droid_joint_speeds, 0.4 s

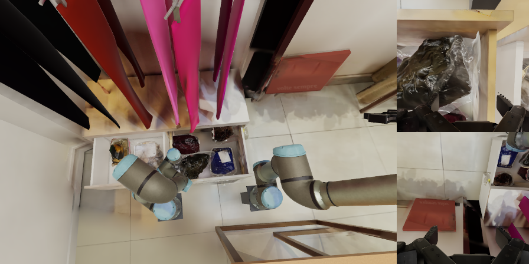R joints 1 -94 35 -33 -61 -91, 268 -577 1103, 48 0 -88, -4 100 -2, 88. L joints 50 -78 156 -168 -91 -39, 292 230 344, 0 0 -100, 1 100 0, 87. Camera 41 109 1764, 32 -3 -95, -10 -100 0

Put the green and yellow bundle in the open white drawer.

[0.00, 0.00, 0.00, 0.00, 0.00, 0.00, 0.00, 0.62, -0.61, -0.14, 0.76, 0.00, 0.62, 0.00]
